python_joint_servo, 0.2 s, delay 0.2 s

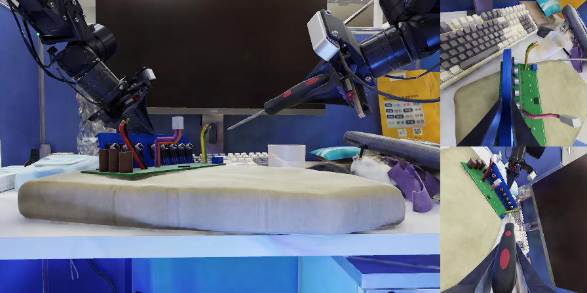R joints 3 96 60 6 -47 -84, 440 -149 179, 53 76 -37, 59 -2 81, 26. L joints -10 121 99 -29 28 8, 518 129 115, 43 -58 -70, -54 -78 31, 16. Camera -29 -13 110, 100 0 -4, 0 -100 0
right.servo_j([0.049, 1.674, 1.052, 0.112, -0.818, -1.472])
right.gripper.move(0.026)
left.servo_j([-0.175, 2.116, 1.735, -0.515, 0.481, 0.144])
left.gripper.move(0.016)

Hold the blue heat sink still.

right.servo_j([0.148, 1.533, 0.789, 0.238, -0.760, -0.624])
right.gripper.move(0.000)
left.servo_j([-0.187, 2.131, 1.718, -0.561, 0.499, 0.159])
left.gripper.move(0.000)
